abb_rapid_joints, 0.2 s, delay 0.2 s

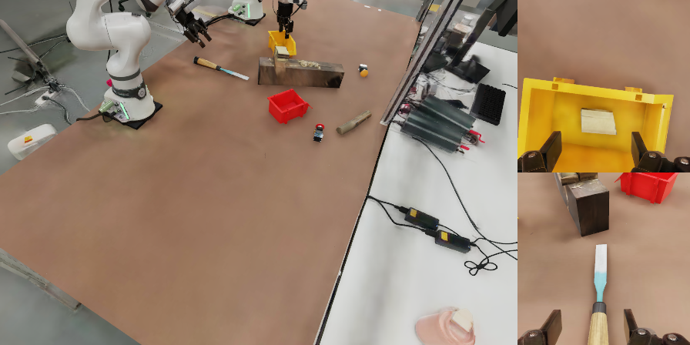R joints 132 7 -32 -143 -57 127 139, 65 -79 134, 71 8 -70, 11 -99 1, 62. L joints -2 -1 -38 -154 11 152 -100, 323 276 98, 6 7 -100, 78 -63 0, 68. Camera 848 -1162 870, -23 56 -80, 89 45 6
T_ROB_R: MoveAbsJ [132.4,6.9,-31.6,-143.0,-56.6,126.9,139.5], vmax, fine, tool0;
T_ROB_R: g_MoveTo 61.8;
T_ROB_L: MoveAbsJ [-2.2,-0.9,-37.5,-154.3,10.8,152.3,-100.0], vmax, fine, tool0;
T_ROB_L: g_MoveTo 68.0;

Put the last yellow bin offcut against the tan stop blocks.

T_ROB_R: g_MoveTo 62.1;
T_ROB_L: MoveAbsJ [-3.5,9.3,-32.9,-153.4,28.7,158.4,-116.1], vmax, fine, tool0;
T_ROB_L: g_MoveTo 67.8;
